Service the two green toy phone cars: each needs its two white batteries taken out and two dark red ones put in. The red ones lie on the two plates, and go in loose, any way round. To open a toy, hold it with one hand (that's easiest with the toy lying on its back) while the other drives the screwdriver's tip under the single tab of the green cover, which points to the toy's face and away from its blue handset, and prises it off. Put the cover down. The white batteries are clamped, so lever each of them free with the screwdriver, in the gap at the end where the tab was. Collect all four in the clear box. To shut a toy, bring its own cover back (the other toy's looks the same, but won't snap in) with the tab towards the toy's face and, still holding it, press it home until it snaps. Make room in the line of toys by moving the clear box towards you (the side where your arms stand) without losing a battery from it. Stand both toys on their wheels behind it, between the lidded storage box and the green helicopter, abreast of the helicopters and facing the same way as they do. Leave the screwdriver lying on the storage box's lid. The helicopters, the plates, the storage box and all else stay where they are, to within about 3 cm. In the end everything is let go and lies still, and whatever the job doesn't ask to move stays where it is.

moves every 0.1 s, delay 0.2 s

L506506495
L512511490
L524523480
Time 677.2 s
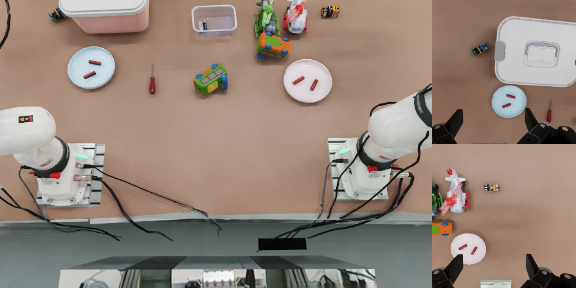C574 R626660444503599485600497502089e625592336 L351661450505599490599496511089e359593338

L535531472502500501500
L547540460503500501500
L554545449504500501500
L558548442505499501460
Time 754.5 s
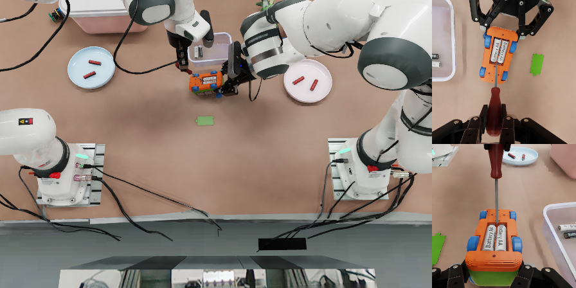C574 R495745381426567503504500600061e580604330 L468718382494599485516486402024e376598345

R505507497 L509507505
R505507497 L508505505
R505507497 L507505505
R505507497 L507504503
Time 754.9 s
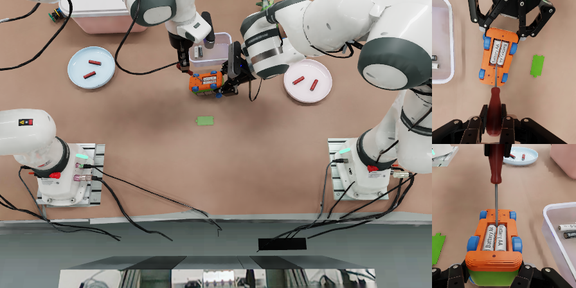C574 R495745381426567503504500600061e580604330 L469720382494599485516486402024e376599347

R505507497 L505503501
R505507497 L503501500
R505507497
R505507497
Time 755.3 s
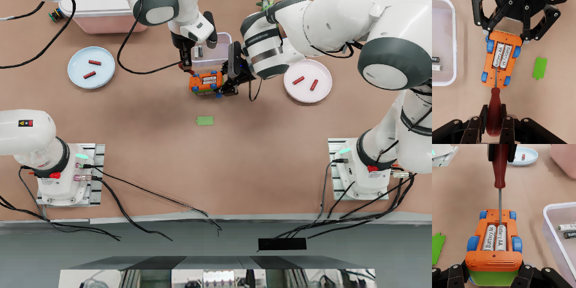C574 R495745381426567503504500600061e580604330 L471720383494599485517486402024e377600349

R505507497
R505507497
R505507497
R505507497
R505507497 L499502500500500498490
R505507497 L498502500500500496490
R505507497 L497503500500500494490
R505507497 L495504500500500492490
R505507497 L494505500500500491490
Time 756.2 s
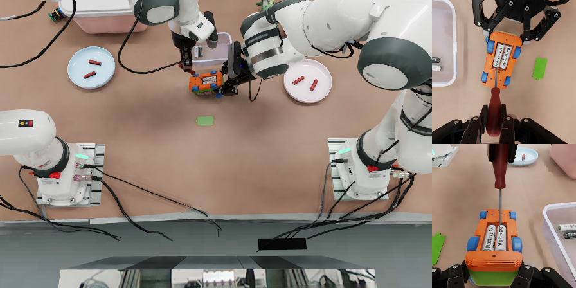C574 R495745381426567503504500600061e580604330 L471720384494599485517486402024e377601350

R505507497 L493505499500500490490
R505507497 L492506498500500490490
R505507497 L491506497501500490490
R505507497 L490507496501500491490
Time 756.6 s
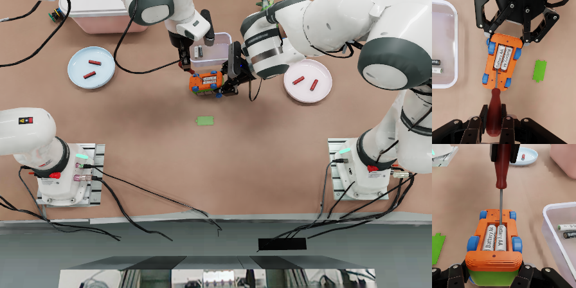C574 R495745381426567504504500600061e580604330 L471721384499599484516484403024e374600350

R505507497 L490508495502500491490
R505507497 L489508495502500492490
R505507497 L488509494502500492490
R505507497 L488509494502501492490
